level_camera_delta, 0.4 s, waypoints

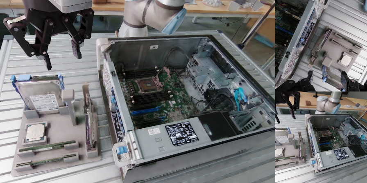R -118 242 278, 0 100 0, -74 0 -67, 57. Camera 496, 12 75 65, 99 -15 0

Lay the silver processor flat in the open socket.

R406554437500556500499
